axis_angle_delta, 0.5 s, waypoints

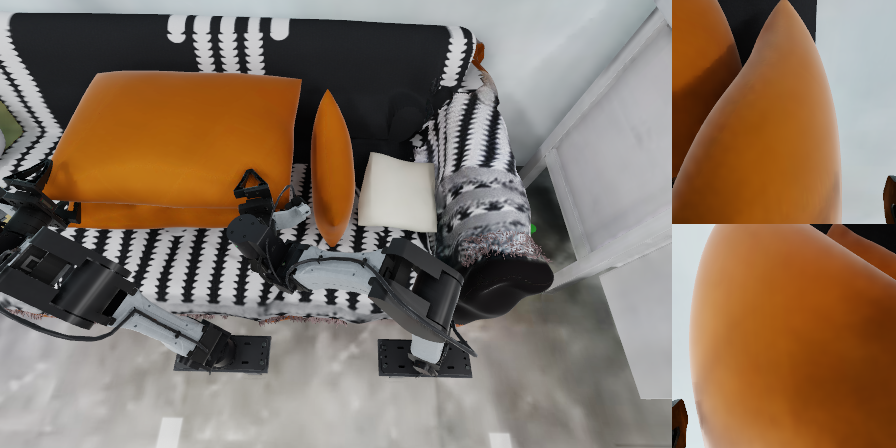R 311 156 212, 96 24 -15, -14 -6 -99, 98. L 315 572 223, 99 -15 -7, 6 -3 100, 97. Camera -93 -15 849, 46 -1 -89, 2 -100 2

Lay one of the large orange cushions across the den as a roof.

right position: 0.0 0.0 0.0; rotation: -0.97 -0.20 0.14 0.3; gripper: 9.8
left position: 0.1 -0.3 0.0; rotation: 0.03 -0.10 -0.99 0.9; gripper: 9.8
